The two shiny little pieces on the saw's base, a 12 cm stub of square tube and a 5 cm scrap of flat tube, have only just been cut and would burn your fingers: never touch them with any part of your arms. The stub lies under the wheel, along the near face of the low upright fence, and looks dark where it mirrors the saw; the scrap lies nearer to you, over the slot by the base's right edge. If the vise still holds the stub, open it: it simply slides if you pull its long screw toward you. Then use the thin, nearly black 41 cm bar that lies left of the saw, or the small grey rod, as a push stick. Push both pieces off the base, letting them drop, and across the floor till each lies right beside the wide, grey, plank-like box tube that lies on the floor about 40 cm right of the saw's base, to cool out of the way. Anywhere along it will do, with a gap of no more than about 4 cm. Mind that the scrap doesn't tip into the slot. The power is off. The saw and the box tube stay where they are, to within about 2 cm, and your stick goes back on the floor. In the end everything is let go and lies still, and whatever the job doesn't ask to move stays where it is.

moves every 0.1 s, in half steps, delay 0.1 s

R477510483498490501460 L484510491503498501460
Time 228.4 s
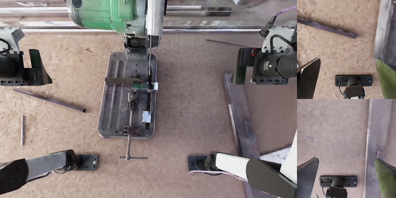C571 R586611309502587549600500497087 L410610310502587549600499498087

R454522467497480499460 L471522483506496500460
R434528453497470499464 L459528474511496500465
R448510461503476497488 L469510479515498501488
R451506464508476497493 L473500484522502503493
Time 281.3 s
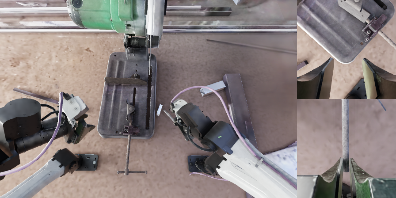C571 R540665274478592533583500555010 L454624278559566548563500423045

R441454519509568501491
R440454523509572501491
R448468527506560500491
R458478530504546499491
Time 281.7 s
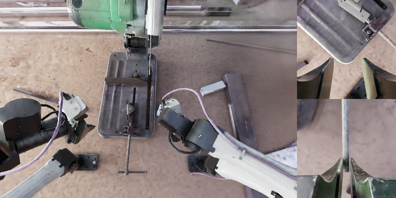C571 R529662273487593535594500535010 L454624278559566548563500423045

R478482527504530499491
R480486526504520499491
R480488526504514499491
R480488526504510499491
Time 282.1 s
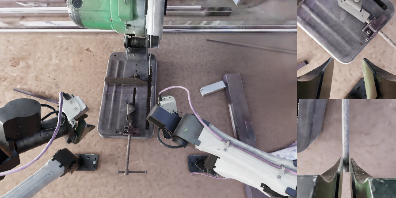C571 R525662275493594533597499523010 L454624278559566548563500423045

R484494521504508501491
R489496517503508501491
R489500517503508501491
R489506517501508502491
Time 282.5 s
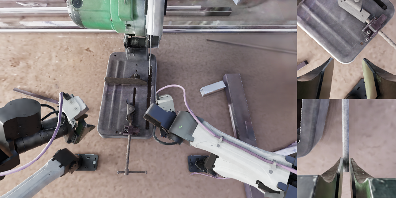C571 R523663276494595532597498523010 L454624278559566548563500423045

R489508517501508502491
R490510514501508502491
R494506513500506500491
R495504510500506500491
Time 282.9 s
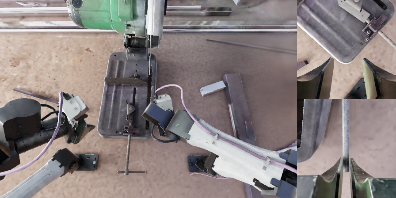C571 R522664277494595531597498522010 L454624278559566548563500423045

R499500509500506500491
R499498509502506499491
R499498509502506499491
R501498508502506499491
R500498506502506499491
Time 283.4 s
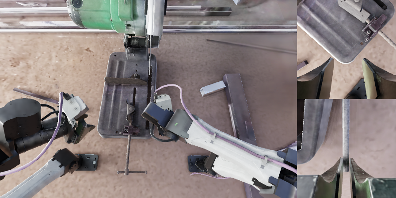C571 R521665277494595531597498522010 L454624278559566548563500423045

R500496506503506501491
R500496506
R500496506
R499496504
